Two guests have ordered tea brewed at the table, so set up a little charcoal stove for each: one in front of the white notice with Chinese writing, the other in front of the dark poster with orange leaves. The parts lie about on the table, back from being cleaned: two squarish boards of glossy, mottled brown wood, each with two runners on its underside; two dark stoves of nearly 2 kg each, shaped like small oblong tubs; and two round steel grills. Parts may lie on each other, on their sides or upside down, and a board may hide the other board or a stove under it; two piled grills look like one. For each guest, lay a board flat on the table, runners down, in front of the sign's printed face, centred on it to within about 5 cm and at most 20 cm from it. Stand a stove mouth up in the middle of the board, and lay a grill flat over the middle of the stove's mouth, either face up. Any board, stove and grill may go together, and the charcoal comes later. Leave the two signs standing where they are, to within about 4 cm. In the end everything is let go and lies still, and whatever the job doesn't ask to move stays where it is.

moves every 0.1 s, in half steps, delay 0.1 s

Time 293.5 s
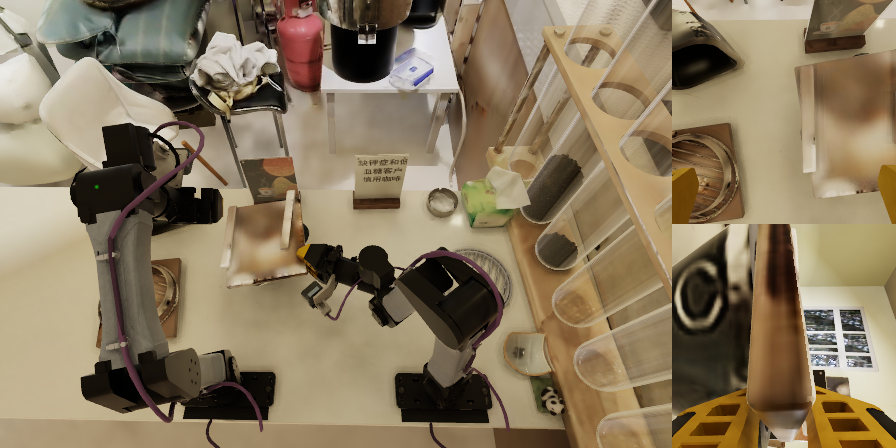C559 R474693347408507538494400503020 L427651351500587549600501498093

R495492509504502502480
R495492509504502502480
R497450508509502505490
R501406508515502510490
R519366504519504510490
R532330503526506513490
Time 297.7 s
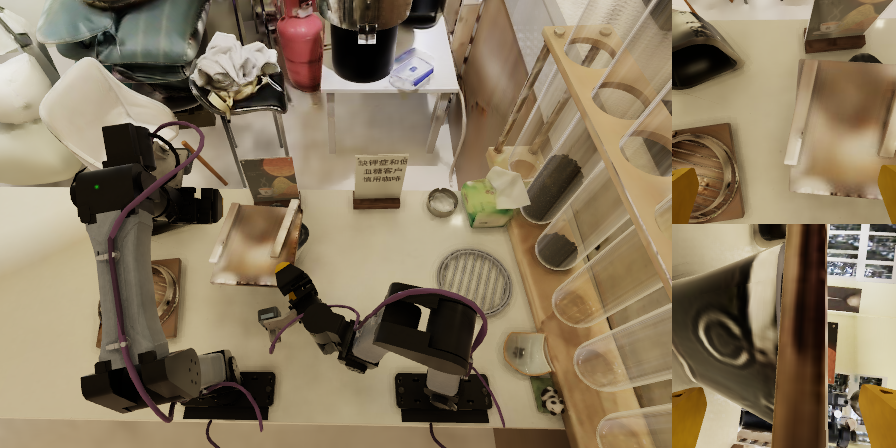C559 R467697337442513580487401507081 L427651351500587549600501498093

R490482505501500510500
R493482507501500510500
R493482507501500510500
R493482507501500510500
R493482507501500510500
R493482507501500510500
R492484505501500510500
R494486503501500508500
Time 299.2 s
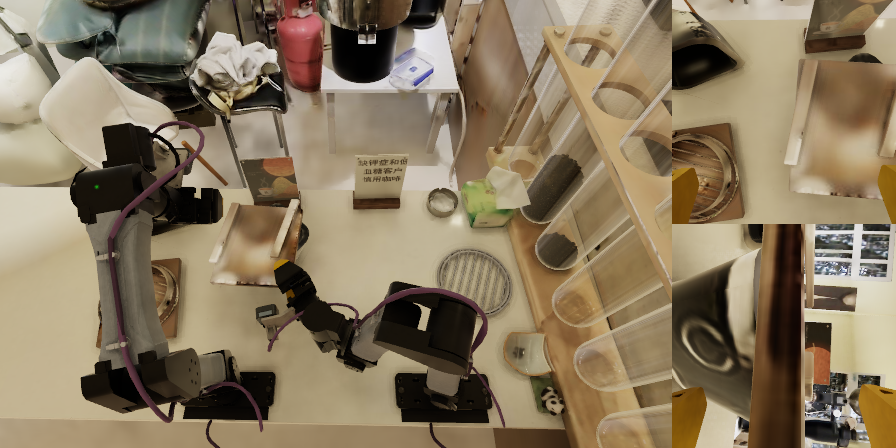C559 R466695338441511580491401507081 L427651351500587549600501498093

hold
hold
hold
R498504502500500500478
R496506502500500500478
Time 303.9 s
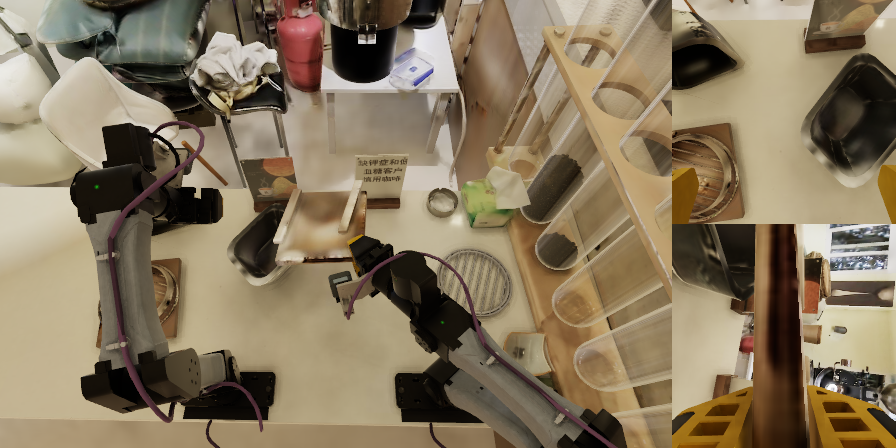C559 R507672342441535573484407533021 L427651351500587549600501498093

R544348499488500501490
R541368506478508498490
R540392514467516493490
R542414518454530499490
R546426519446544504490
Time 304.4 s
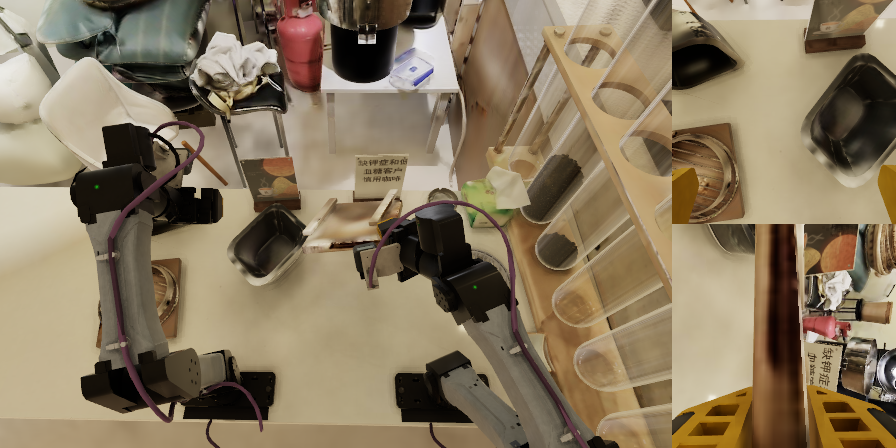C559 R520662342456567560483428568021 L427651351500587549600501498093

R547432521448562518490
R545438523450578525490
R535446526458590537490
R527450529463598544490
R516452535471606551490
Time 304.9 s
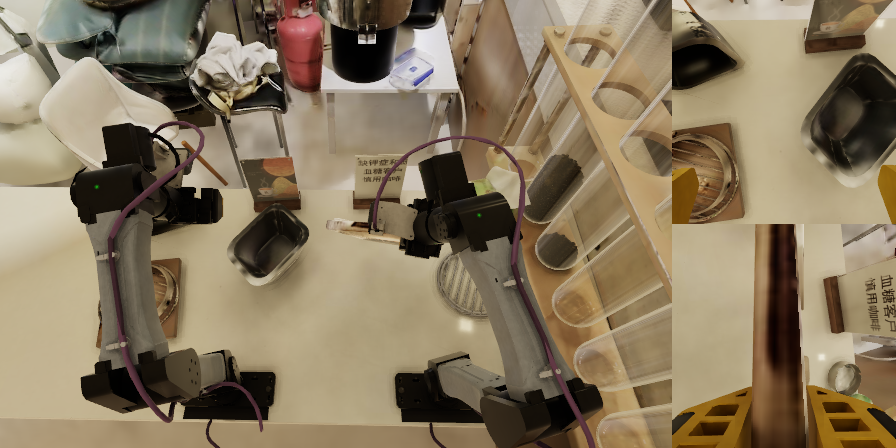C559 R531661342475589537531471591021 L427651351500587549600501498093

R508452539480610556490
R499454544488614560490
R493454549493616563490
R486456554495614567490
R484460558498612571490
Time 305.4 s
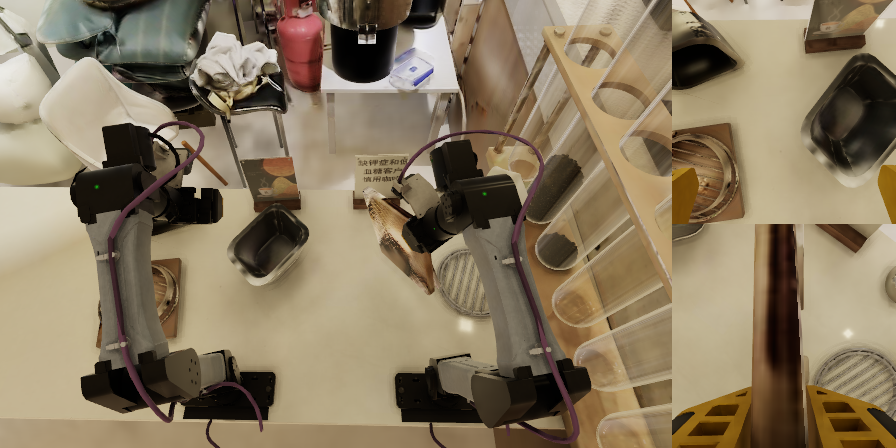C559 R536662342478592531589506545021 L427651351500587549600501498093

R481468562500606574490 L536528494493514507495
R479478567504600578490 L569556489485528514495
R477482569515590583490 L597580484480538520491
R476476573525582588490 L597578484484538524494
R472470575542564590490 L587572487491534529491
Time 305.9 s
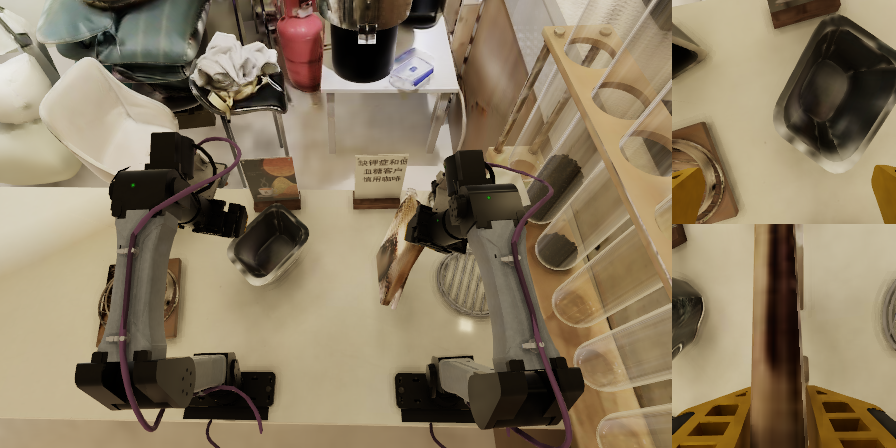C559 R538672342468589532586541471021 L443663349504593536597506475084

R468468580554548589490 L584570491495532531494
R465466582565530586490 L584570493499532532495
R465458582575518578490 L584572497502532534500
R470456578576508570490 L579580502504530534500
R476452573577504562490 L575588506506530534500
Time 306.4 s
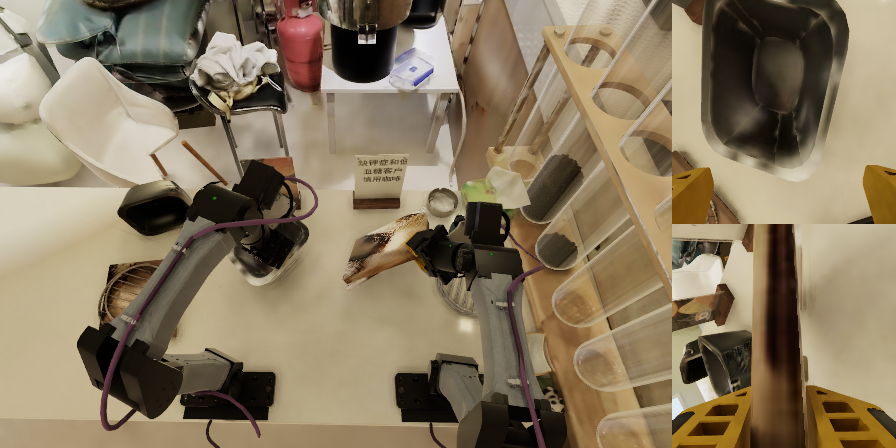C559 R536686345447565554542576450021 L464679344497595531581521445077

R481450568573500546490 L544588515507516523500
R483450562572496535490 L517582526510504515500
R486428556568492519490 L499552528509496507500
R489412549563490507490 L495524525509494505500
R491400547558488498490 L496506521508496503500
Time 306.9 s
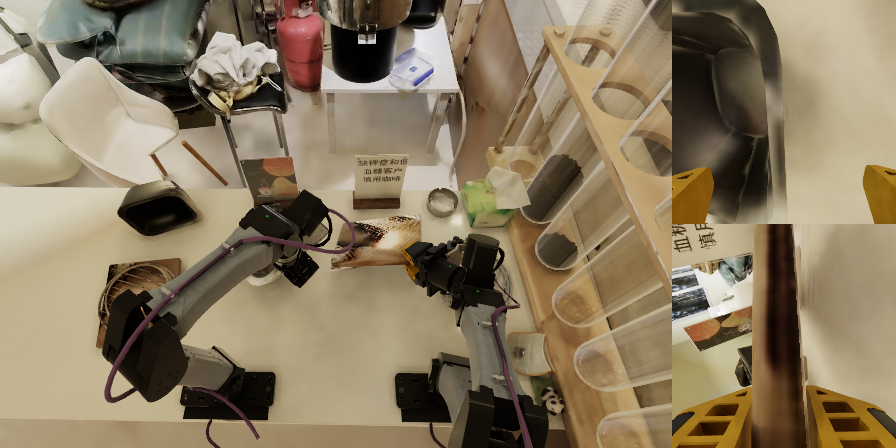C559 R534696348440546565517587454021 L471693345491594532572528437077

R491398543558486494490 L491504513504496504500
R490402539556484494490 L489506507503496506500
R490404537555484492490 L488506505501496506500
R490404537555484492490 L488506503501496506500
R490404537553484492490 L488506503501496506500
R490404537553484492490 L488506503501496506500
R490406537553484492490 L488508503501496506500
R490404537553484492490 L488508503501496506500
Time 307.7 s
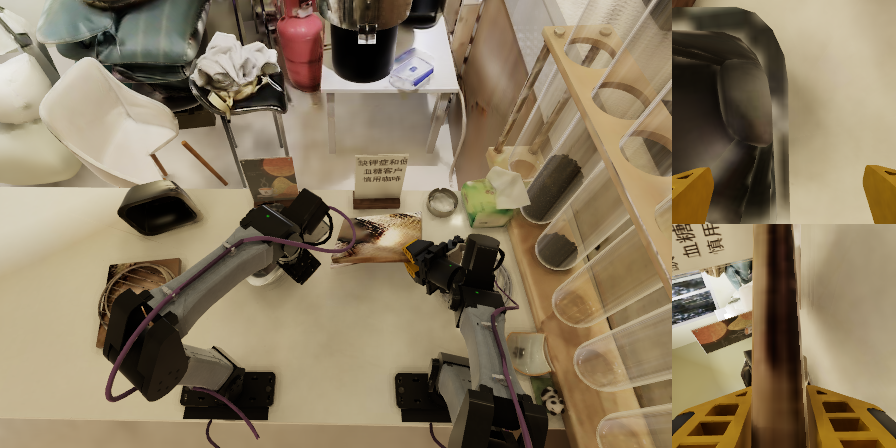C559 R534695349440545566516588455021 L471692346492594534573529438077

R490404537553484492490 L488508503501496506500
R490406537553484492490 L490508501498496504500
R490406537553484492490 L490508501498496504500
R490404537553484492490 L490508501498496504500
R490404537553484492490 L490508501
R490404537553484492490 L490508501
R490404537553484492490 L490508501
R490404537553484492490 L492508499
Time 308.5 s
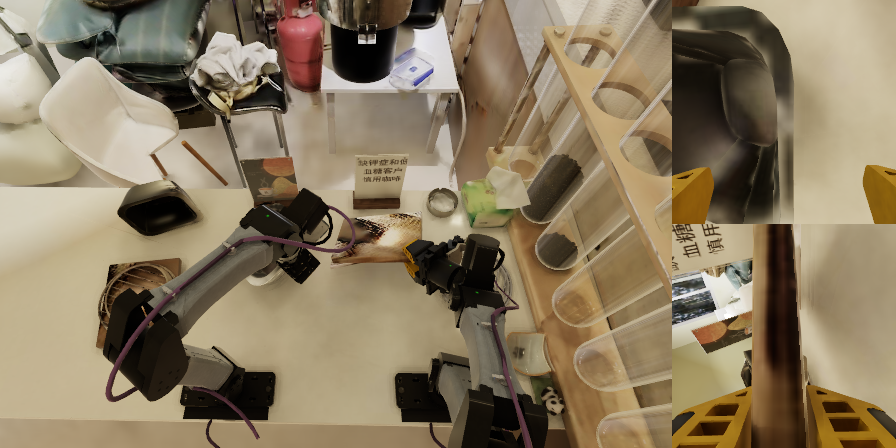C559 R534694349440545566516588455021 L471692346491593535573530438077

R490406537553484492490 L496506498
R492410537551486492490
R496422535547490491490
R499436530539494492490
R501442528535494490490
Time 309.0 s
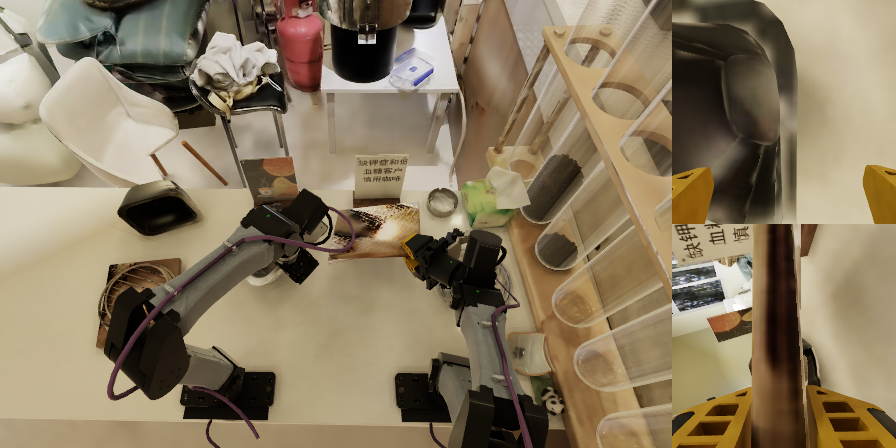C559 R533690350437538567516592463021 L470693346489593534573531439077

R501444526535496490490
R501444526535496490490
R501446526535496492490
R501446526535496492490
R501470532537498488490 L499524508
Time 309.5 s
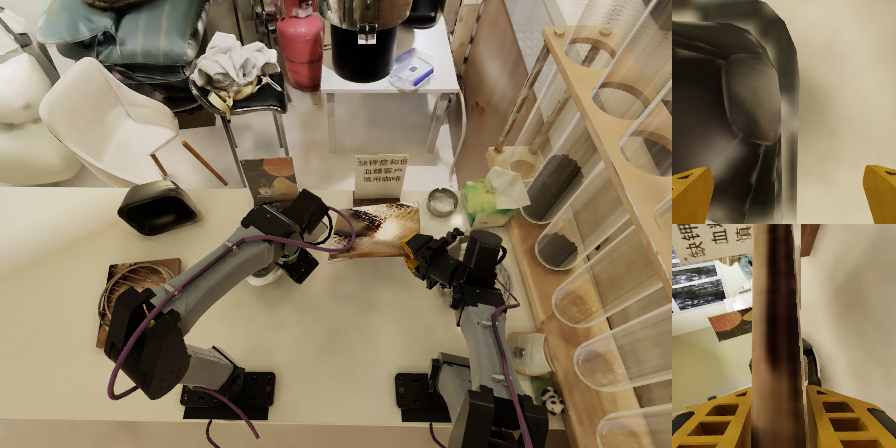C559 R533689351437538567517592464021 L470693346489593534573531439077

R502494536539500486490 L496548517
R504520534537502484490 L494564523500502500482
R507542527533504484490 L497562530502502500482
R512546521529506485490 L504552536506504497472
R516538520531506485490 L506548540508506495480
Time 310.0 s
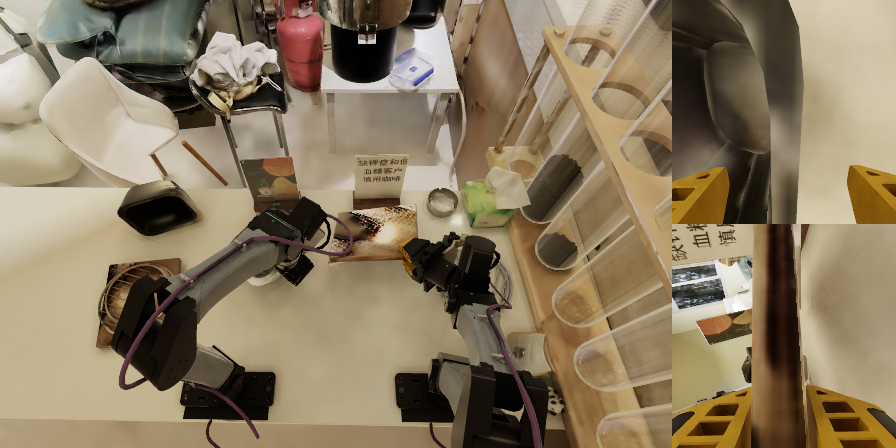C559 R533700351437538568518592465021 L468705348486594531574531441051

R520534516529506485490 L505530530506506495490
R521552506521506486490 L506512521506508495500
R524562499510508483514 L510498515506508495460
R524568495502510478507 L509498509504508496460
R523574489495510472522 L507498505502506498482
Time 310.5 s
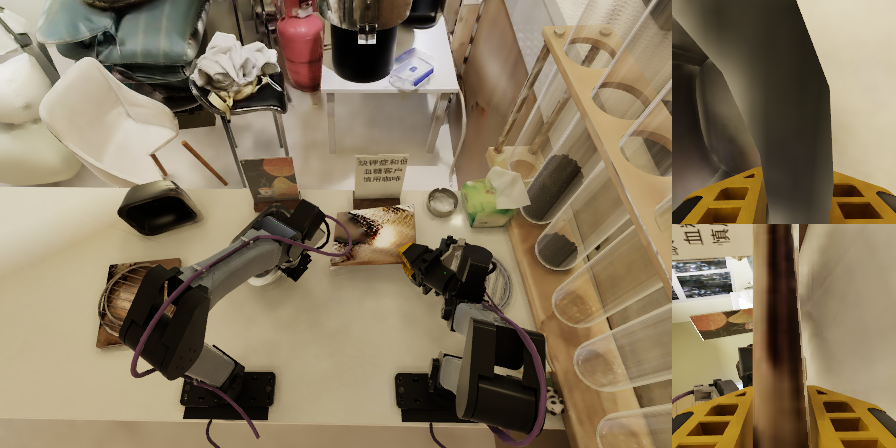C559 R534707352436534569520594472030 L468709351487593533575532441011

R521560494499508470513 L507498505500506498490
R527552489497508470515 L505500506502506498489
R532552478491510471507 L505500506502506498489
R537548470485510473500 L505500506502506498490
R538542464481510474500 L505500506502506498490
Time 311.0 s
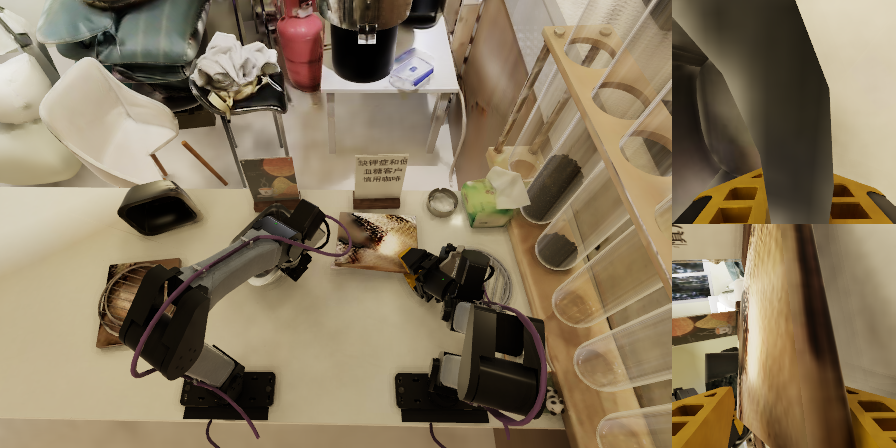C559 R537714350440543568529590469050 L468709351487593533574532441012

R538536462481510474500 L506480521512506497490
R538536460479508474500 L508462539522504498490
R542530459477508472500 L506436556528504495490
R544526457473506473500 L506410572535502490490
R539502456473504475500 L505382582543502489490
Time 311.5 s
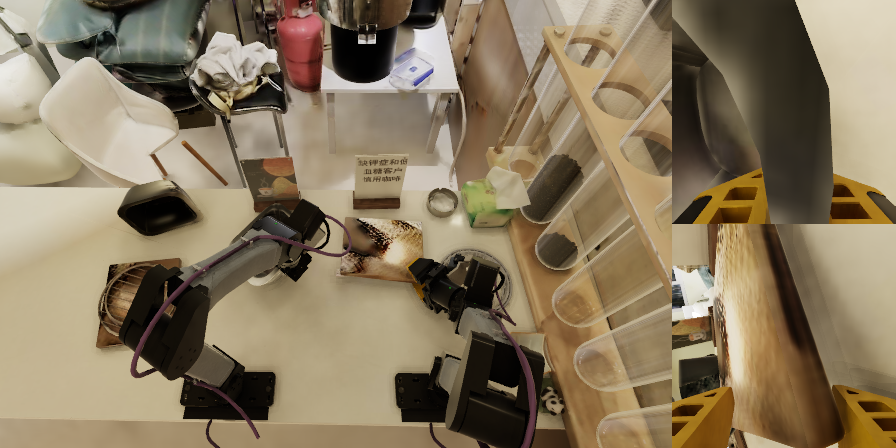C559 R542715344447555565536584459050 L468709351487593533574531441012

R535484452471500477500 L504354594551500487490
R529458449474496485500 L512332589553500488490
R522444443473494493500 L519310582553500490490
R554472456458484466493 L532292577554506494490
R581500471443474440493 L545280578558508496490
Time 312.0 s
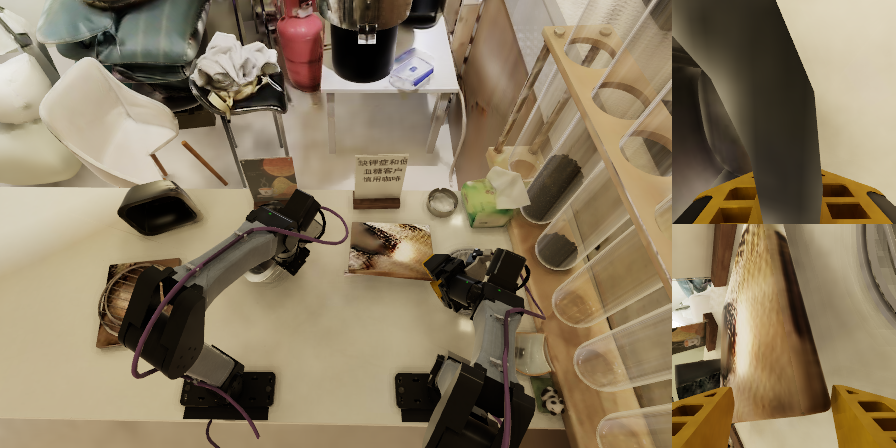C559 R551702340453564561543576452047 L468702352491595528576525440011

R613528486431458417489 L577294578560522496490
R635552480417450404492 L605314575558534496490
R635564465409440405500 L623336573554544498490
R634558459408432407500 L630348571552550498490
R599578449426448431500 L634346570554554494490
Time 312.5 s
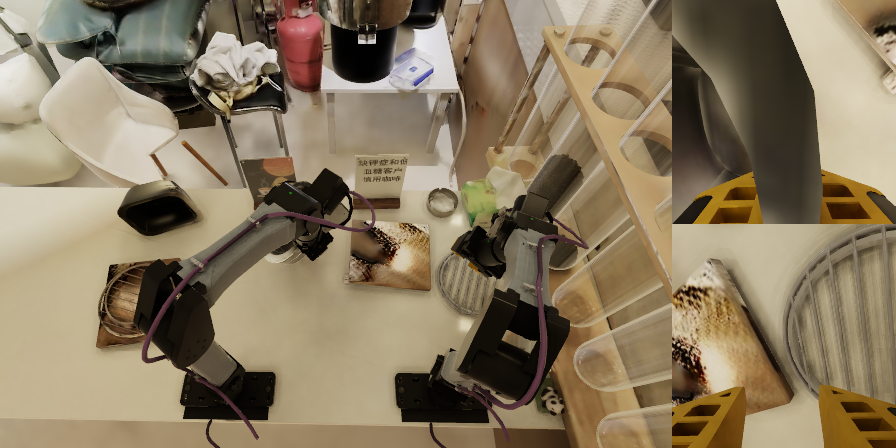C559 R574703350482595525583528452036 L487690354498595531561526425011

R562594439443464454500 L638340570557556488490
R531576434459480472500 L640336569559556484490
R520556446470486481500 L642332571560554481490
R516538462476490484500 L634334570560550479490
R514534466480492486500 L628334567560548475490
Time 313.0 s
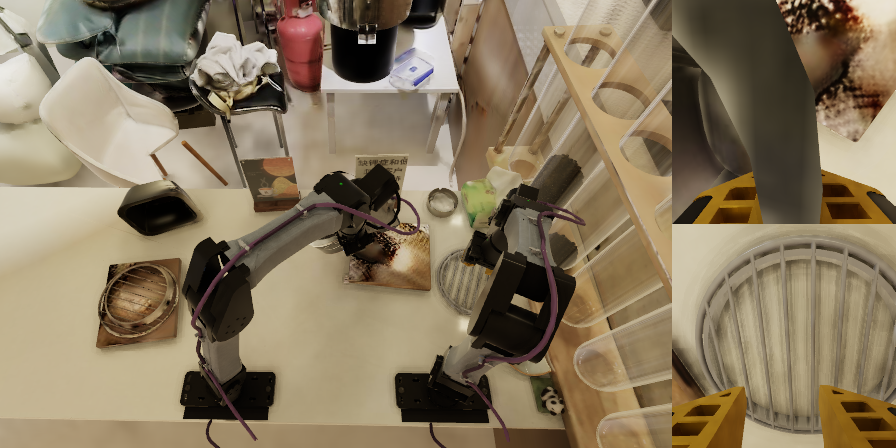C559 R580710346493599508591509460036 L511688356506596529531526408011

R512532464479494488500 L617332562560544474490
R510534465479494488500 L611330559559542472490
R510532465479494488500 L585328559557530468490
R510534465479494488500 L562326558556518464490
R508532465479494488500 L542324558556508462490
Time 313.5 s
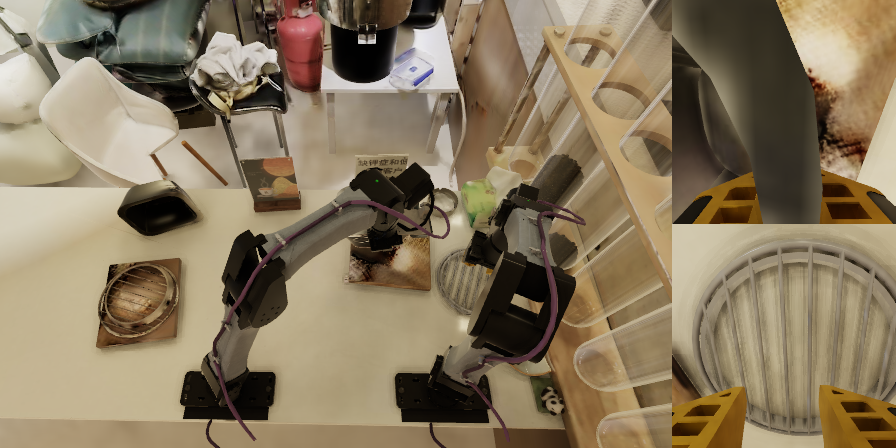C559 R580710346494600507591508460036 L525690356511596526509525404012

R508532465479496490500 L534322559556504462490
R508532465479496490500 L537322562558502462490
R508532465479496490500 L539320566558502460490
R508532465479496490500 L541320568560502457490
R508532465479496490500 L541320568560502457490
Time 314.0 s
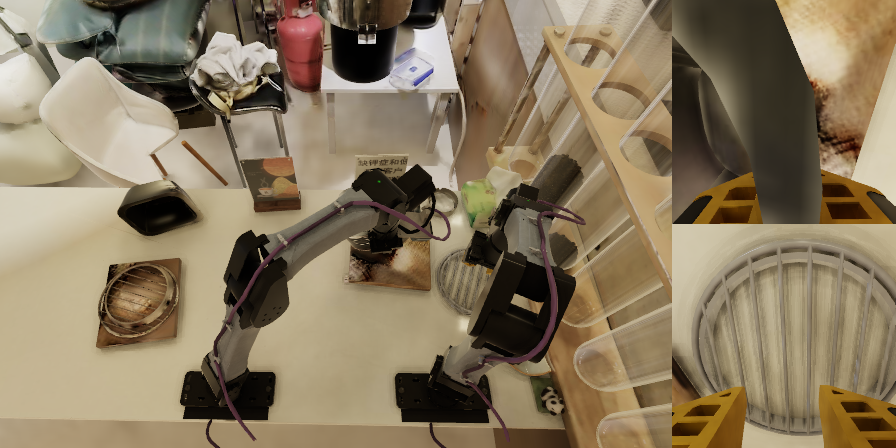C559 R580711346494600507592508460036 L524690354509597524507524403011

R507530469481496490500 L543320568560502457490
R508520477487496491500 L543320568560502457490
R509508487493498493500 L543320568560502457490
R509502493497498492500 L543320568560502457490
R507502493497498494500 L543320568560502457490
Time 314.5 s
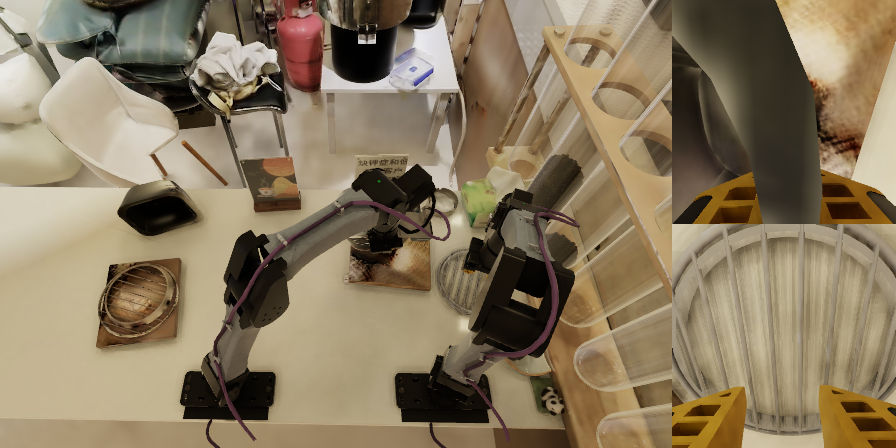C559 R580714343496600500592503461036 L524690354509597524507524403012

R507502493497498494500 L543320568560502457490
R505502493 L541324566558500458490
R505502493 L537336562556498460490
R505502493 L530352557550496462490
R505500493 L527364547544494463490
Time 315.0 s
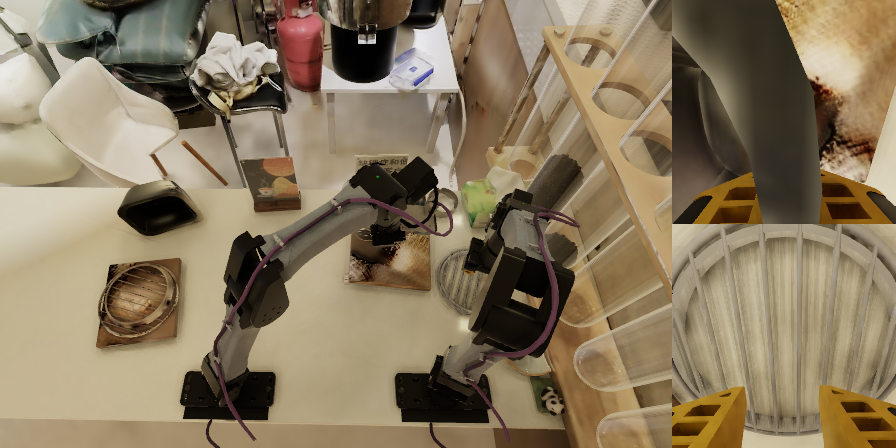C559 R581714343497600500592503462036 L526685358513594531505530405012

R505500493 L527366543542494463490
R506500495 L527366543542494463490
R504500496 L527366543542494463490
R504500496 L525366546542494463490
R504500496 L525366546542494463490
R504498498 L525366544542494463490
R504498498 L527366543542494463490
R504498498 L527366543542494463490
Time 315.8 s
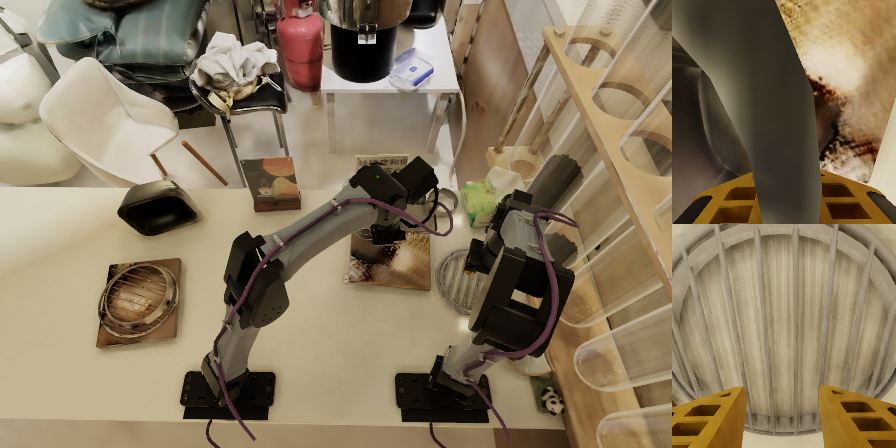C559 R581715342498600499593502462036 L526685358513594531505531405012

L527366543542494463490
L536382536538494464490
L545400529535494466490
L555416522533496466490
L562432515529496467490
L566448513527494469490
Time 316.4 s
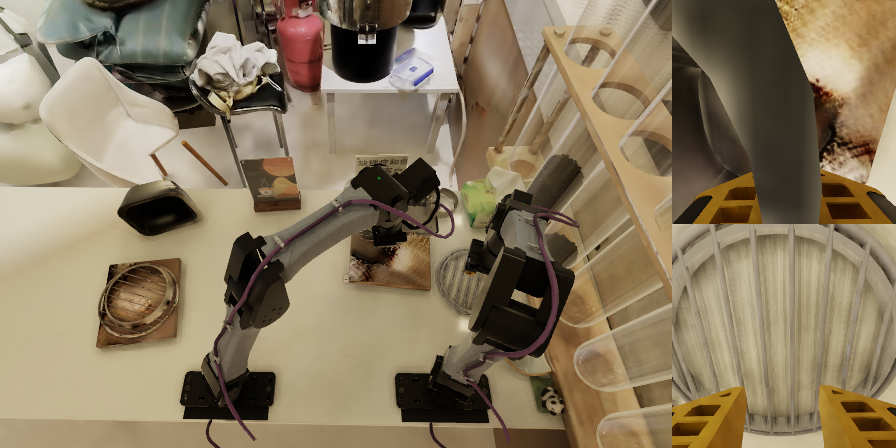C559 R581715342499600499593501462036 L527685356513594531503531405012

L568464513523492469490
L561470522525490471490
L554474530527490473490
L548476537529490473490
L545474541529488473490
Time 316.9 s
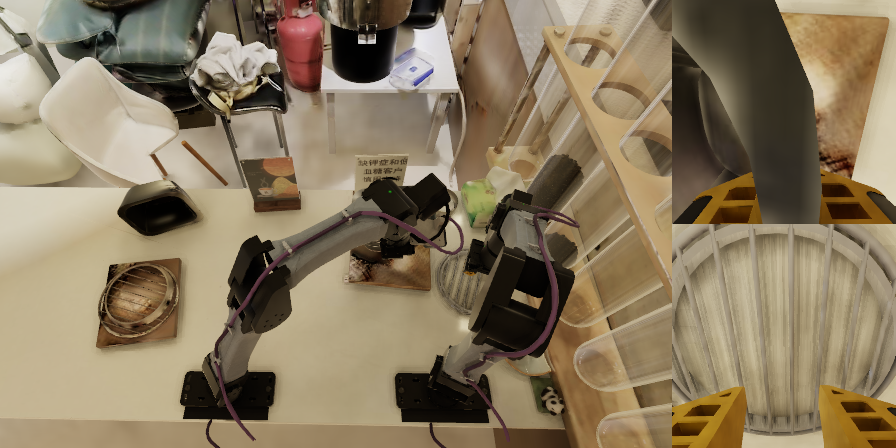C559 R581715342499600499593501462036 L531690351513595529501529404012

L543470542529488473490
L542466540529490475490
L542466538527492475490
L540468534526492477490
L537474530522492480490
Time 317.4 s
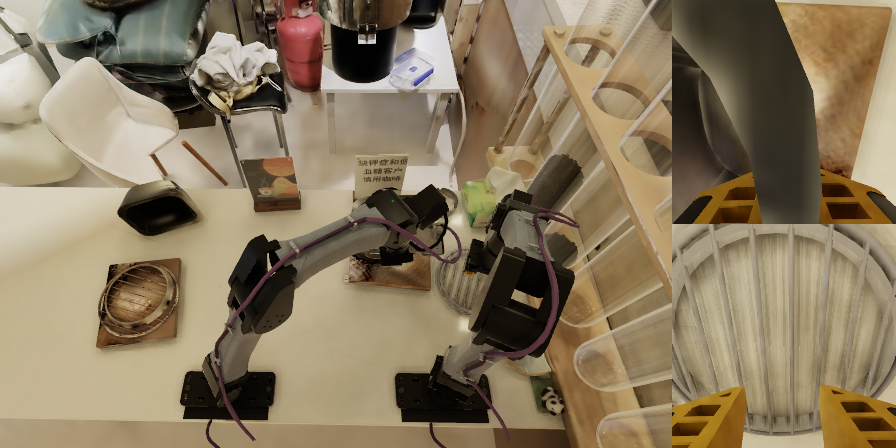C559 R581715342499600499593501462036 L531696350512595528501528404012

L533478529520492482490
L533484525518492482490
L533492523516492484490
L532496521514494484490
L532500519512494485490
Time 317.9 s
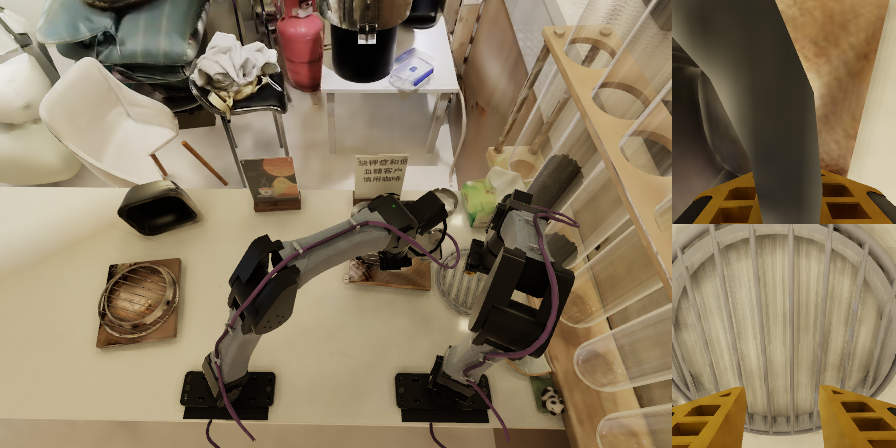C559 R581715342499600499593501462036 L530699349510596527501527404012

L530512515511496489490
L525522509507496491490
L521530504503496494490
L518540500500498496490
L513548495496498498490
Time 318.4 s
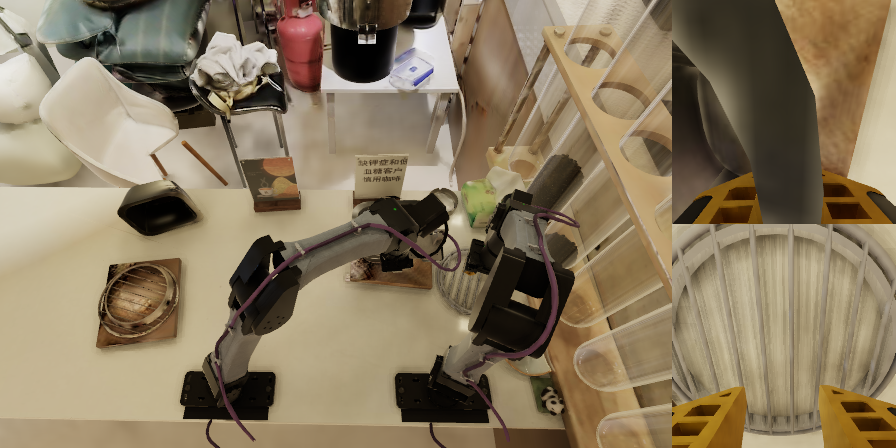C559 R581715342499600499593501462036 L531700349510595530502530404011

L511558489492498501490
L508568485488500501490
L506578481484500504490
L506578481484500504534
L506578481484500502534
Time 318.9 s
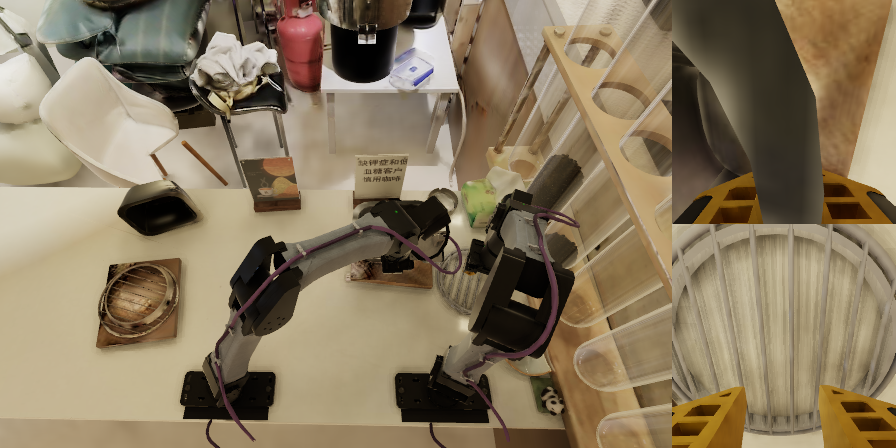C559 R581715342499600499593501462036 L532700350511594532502532405020

L502578478482500504524
L482586466475500513500
L471566457476500517500
L467542453478498516500
L464510448480498516506
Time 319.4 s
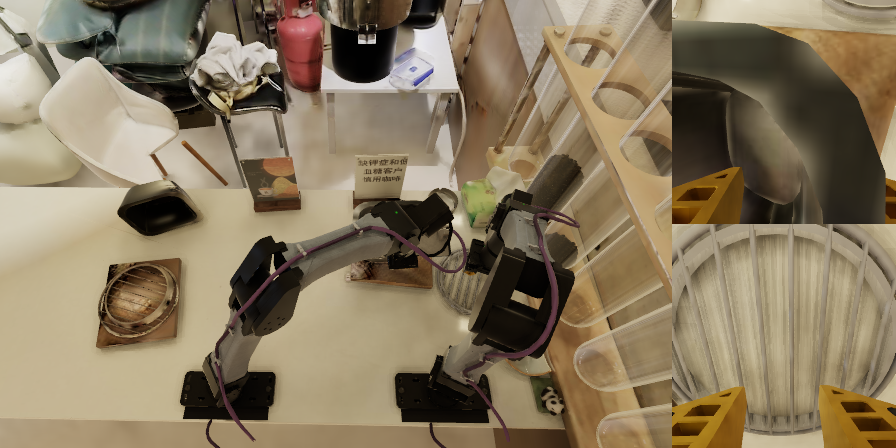C559 R581715342499600499593501462036 L536699353517591537504537407044

L460476442481498514506
L459438434479498512500
L458418426477498512500
L408454431469472511506
L355498439463444512505
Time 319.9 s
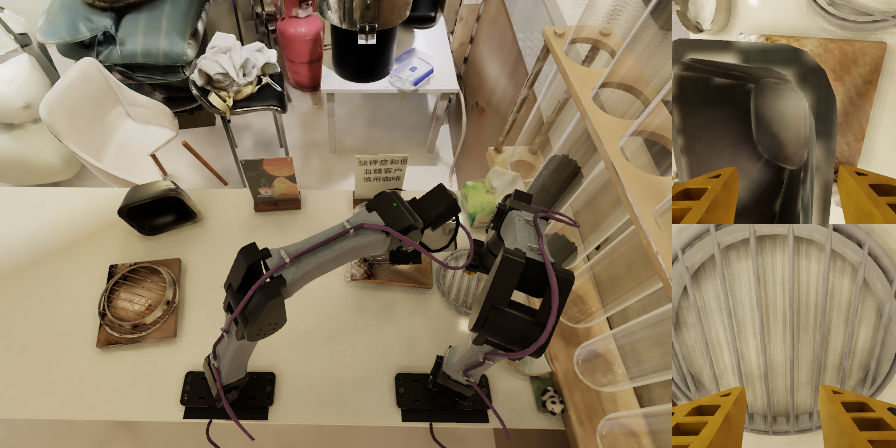C559 R581715342499600499593501462036 L535679349521588542506542409051

L312544436453426515508
L297570441447414516505
L305578444447410512508
L313574440447408508505
L318572435448408504508
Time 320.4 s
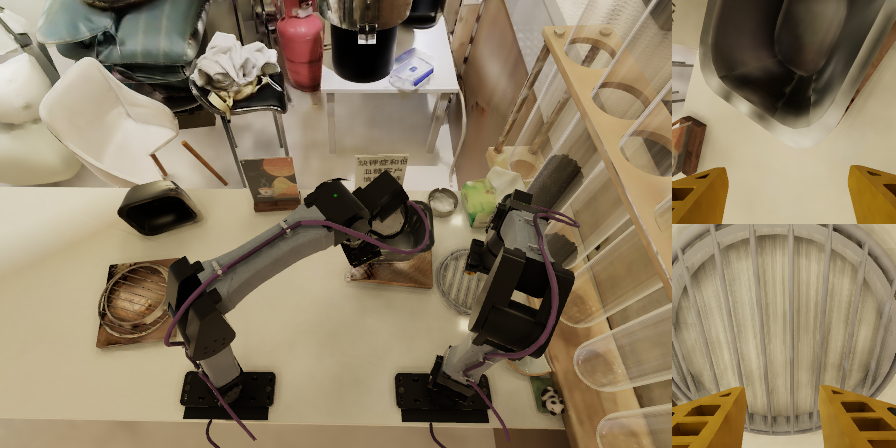C559 R581715342499600499593501462036 L502675348506592539549531419063

L321570429448408500505
L327572422445410496508
L334574419445412492505
L340574417442412488508
L348576414442414486505
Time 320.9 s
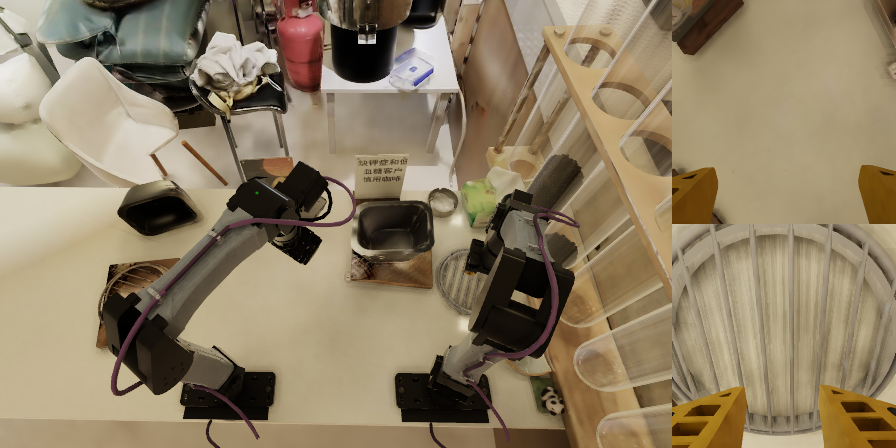C559 R581715342499600499593501462036 L466677347493594533588521459074

L358576413444416482507
L368576412445418478505
L380574412447422472507
L393572417450426467505
L403574420454428463507
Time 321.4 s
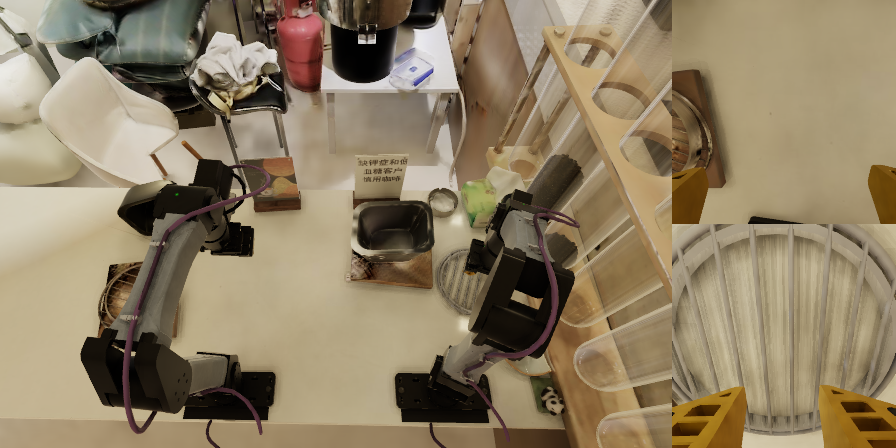C559 R581715342499600499593501462036 L430680344483597520598514514084

L409576423455430459505
L412582429459428454506
L413586439462428448500
L414580453470426447500
L414570467478426448500
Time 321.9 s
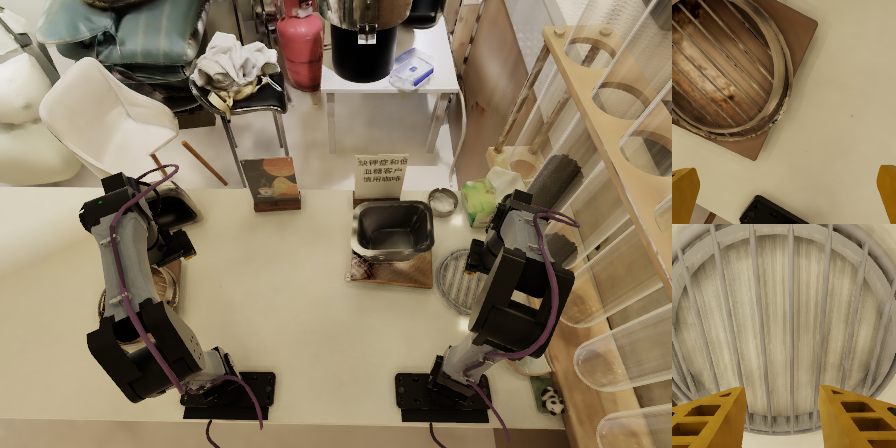C559 R581715342499600499593501462036 L398686335486599502578510562092

R498516502 L415570475484424447500
R498532504 L417574477490418447500
R499540506500498500500 L419580478492414445500
R503542512 L422582482496410444500
R505542513 L426586486498410442500
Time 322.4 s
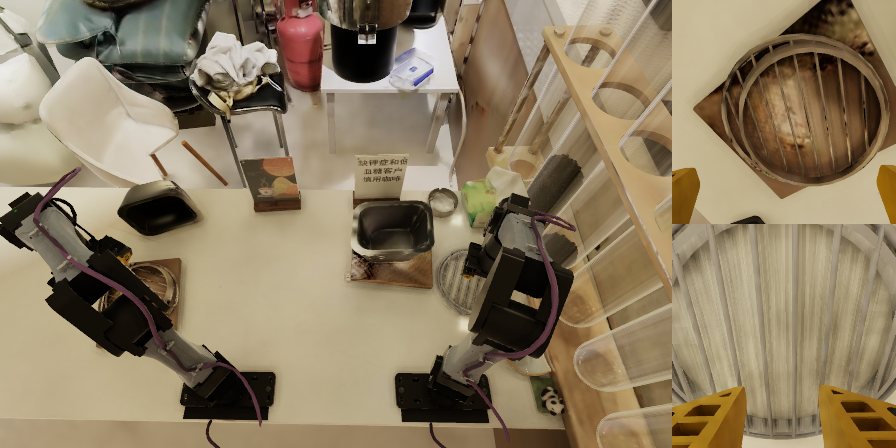C559 R581717341499600498593501463036 L365692331492600497540506592092

R505544513 L436588485500410440500
R505544512 L464604486499420438500
R505542512 L489618487499428438500
R505542512 L535632492499450438500
R505542510 L562640499502466441500
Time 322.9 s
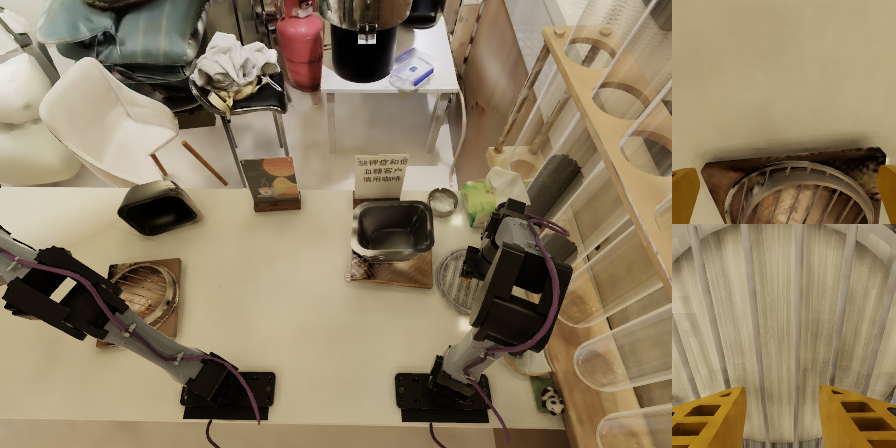C559 R581723341499600499593501463036 L340702328498600499498501600092

R505534510 L577614504502478447500
R503526510 L575594506503484451500
R503520510 L571580504503486451500
R503520508 L575576504503486451500
R503520506 L577576502503488449500
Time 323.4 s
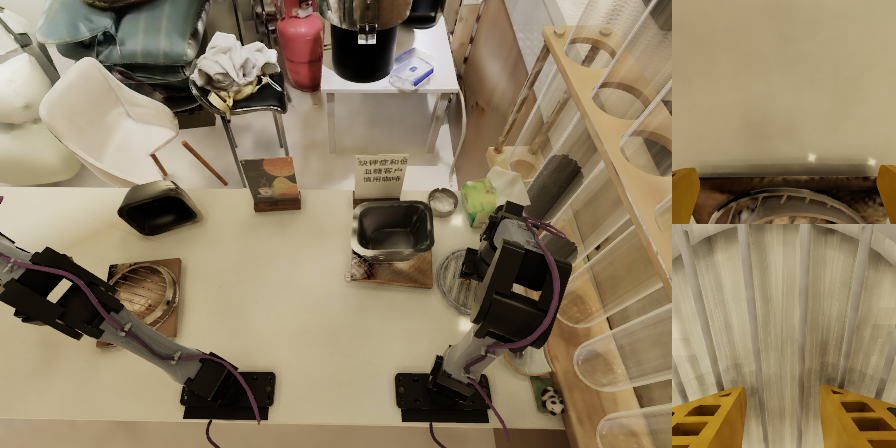C559 R581724342499600500593501463036 L340707328500600500494500600092

R502520504 L577574502503488451500
R502520504 L579574502501488450500
R502520504 L578574500501488450500
R502520504 L578574500501488450500
R502520504 L578574500501488450500
R502518502 L578574500501488450500
R500516502 L578576500501488450500
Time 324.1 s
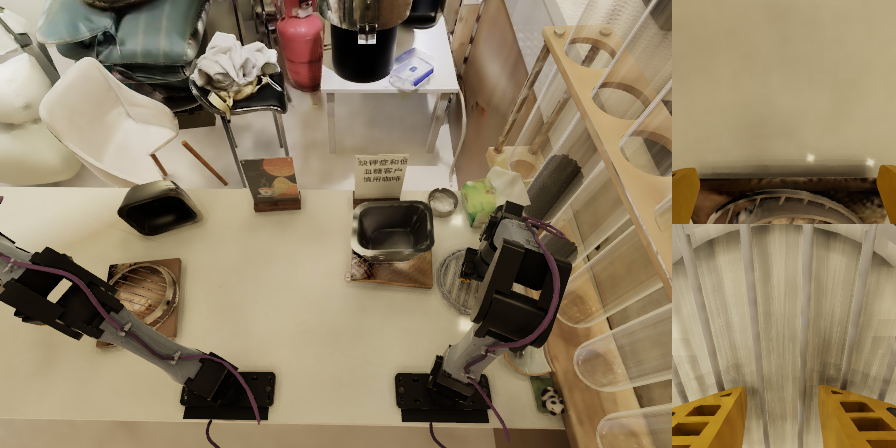C559 R581725342499600500593500463035 L340707329500600500493500600092

R500516502 L578576500501488450500
R500516502 L576568498501490452500
R500516502 L570556499501492458500
R500516502 L568550499502492460500
R500516502 L568550499502492460500
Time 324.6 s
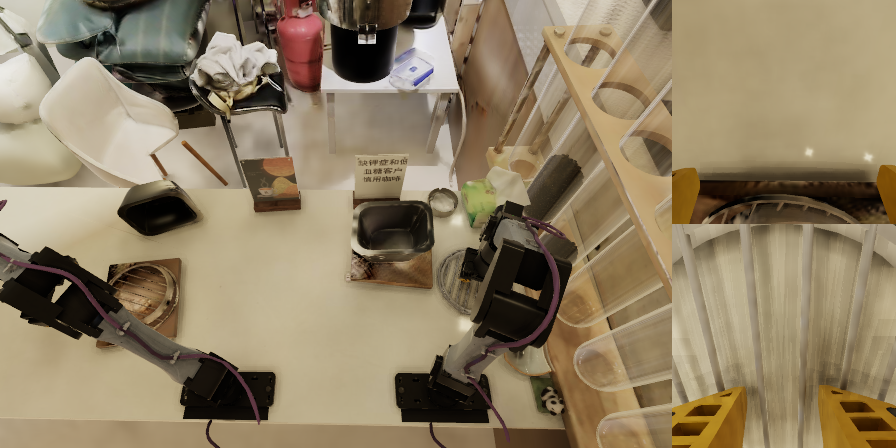C559 R581725342499600500593500463035 L341711329504600500492501600092

R500516502 L566548499502492460500
R500516502 L566548499502492460500
R500516502 L566548499502492460500
R500516502 L566548499502492460500
R500516502 L566548499502492460500
R500516502 L562544497500494462500
R500516502 L552528496501494470500
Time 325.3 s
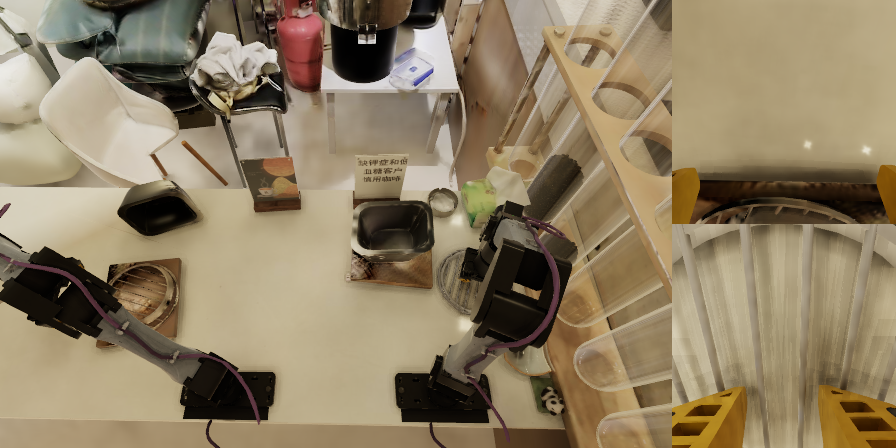C559 R581725342499600500593500463035 L345716329513599500490502600092

R500516500 L536508498502496482500
R500516502 L526496499503496488500
R500516502 L522494500503498490500
R500516502 L520492500503498490500
R500516502 L520492500503498490500
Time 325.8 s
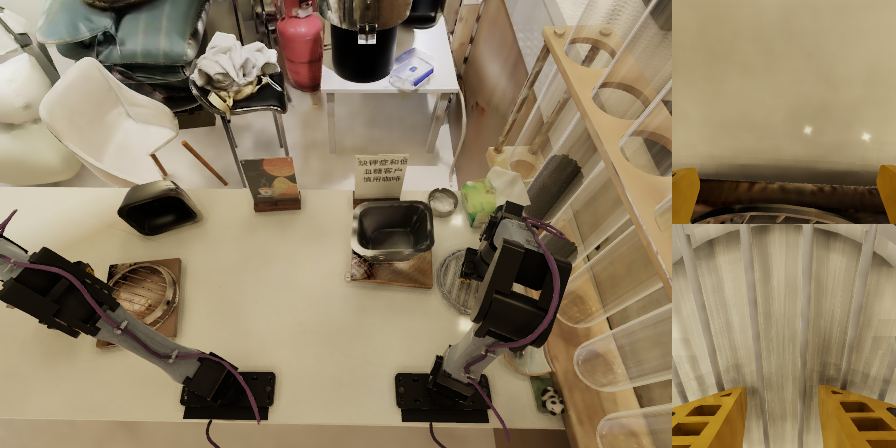C559 R581725342499600500593500463035 L347718329517599500489502599092

R500516502496500502464 L524510499503500490500
R500514502496500502464 L528528501501500492500
R500510500498500500478 L539536504501500492500
R500508502498500500477 L536530512
R500508502498500500477 L538510516506496501500
